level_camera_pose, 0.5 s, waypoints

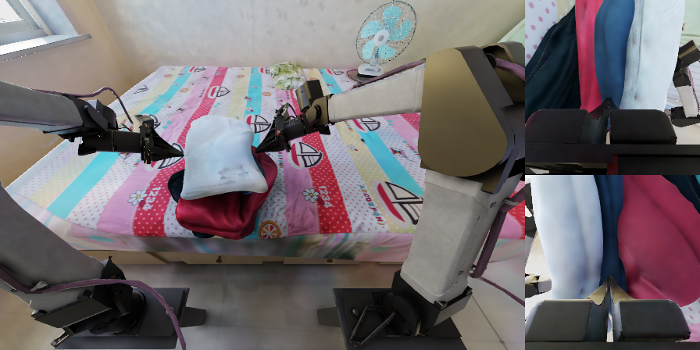R -10 318 388, -90 42 6, 43 90 4, 0. L -254 324 374, 79 44 43, 42 -89 16, 0. Camera 468, 0 75 66, 100 0 0
R497580347410542506543590504000 L436581344579544543542411516000

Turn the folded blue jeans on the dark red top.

R496581338412545512545589495000 L442581342582545536541410518000
